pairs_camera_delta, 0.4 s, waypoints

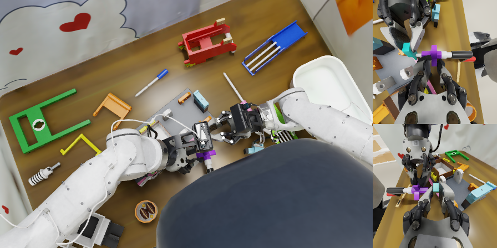R 54 25 944, -96 26 6, -23 -93 29, 13. L 30 85 941, 66 7 75, 22 93 -28, 13. Camera 1030, 0 -21 -98

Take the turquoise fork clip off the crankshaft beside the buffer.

R: position x=-2 y=+0 z=-1 rotation rx=+1.2 ry=+5.4 rz=-1.7 grip=-13 | L: position x=+0 y=+0 z=+0 rotation rx=-0.1 ry=+0.0 rz=+0.0 grip=-13
